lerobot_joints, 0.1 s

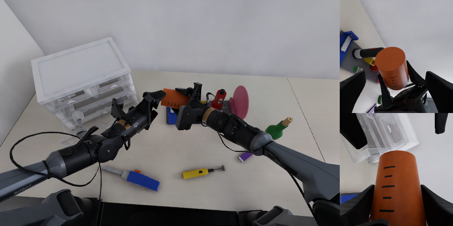R joints 24 89 -49 -42 -23 -24, 355 -8 236, 64 70 -31, 56 -15 81, 67. L joints -47 73 -36 -33 -19 -51, 310 57 265, 81 -52 -27, 13 -29 95, 93. Camera 3 -2 709, 53 3 -85, 7 -100 1
{"right_j1.pos": 24.4, "right_j2.pos": 88.7, "right_j3.pos": -49.0, "right_j4.pos": -42.5, "right_j5.pos": -23.1, "right_j6.pos": -23.7, "right_grip.pos": 68, "left_j1.pos": -47.1, "left_j2.pos": 73.0, "left_j3.pos": -36.1, "left_j4.pos": -32.5, "left_j5.pos": -19.1, "left_j6.pos": -51.0, "left_grip.pos": 95}

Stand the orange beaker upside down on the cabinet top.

{"right_j1.pos": 23.3, "right_j2.pos": 89.5, "right_j3.pos": -48.4, "right_j4.pos": -42.1, "right_j5.pos": -27.5, "right_j6.pos": -20.5, "right_grip.pos": 26, "left_j1.pos": -48.7, "left_j2.pos": 75.9, "left_j3.pos": -37.0, "left_j4.pos": -34.2, "left_j5.pos": -23.1, "left_j6.pos": -50.8, "left_grip.pos": 96}
